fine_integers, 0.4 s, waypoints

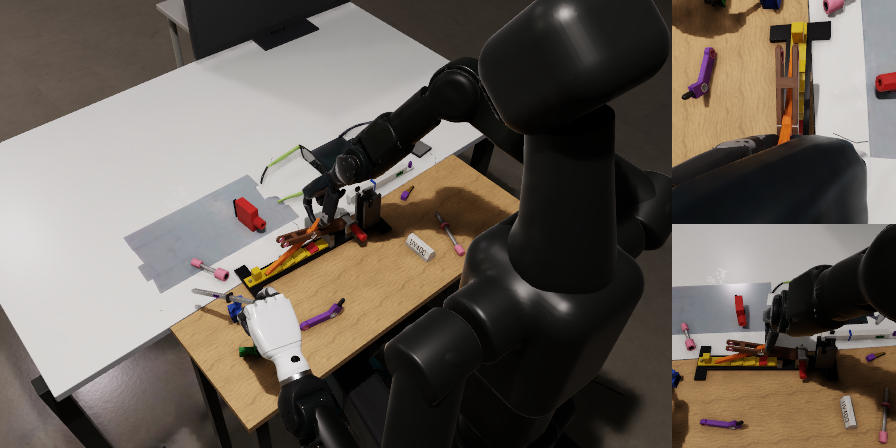R 477 66 82, -18 45 -87, 98 5 -18, 9, tips -30 92 168, -32 128 174, -33 99 117, -52 101 114, -69 103 109. L 348 276 125, 89 -2 -45, 43 -28 86, 15, tips -7 92 172, -7 131 183, 6 98 122, 25 101 123, 44 103 122. Camera -267 552 1054, 55 -39 -74, -58 -81 0
47664,6634,8152,-18801,-18865,-2753,875,-3038,9195,16790,-3177,12790,17448,-3256,9862,11713,-5153,10063,11362,-6937,10289,10856,34781,27624,12505,17987,13326,10825,1473,-725,9198,17184,-658,13110,18305,616,9813,12231,2546,10055,12331,4395,10289,12215

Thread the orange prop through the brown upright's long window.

47673,6625,8159,-18787,-18883,-2753,0,-3038,9162,16802,-3177,12791,17449,-3254,9864,11707,-5153,10063,11362,-6937,10289,10856,36111,20924,12867,19243,10716,13098,0,-715,9169,17192,-658,13047,18282,616,9813,12231,2546,10054,12331,4395,10289,12215
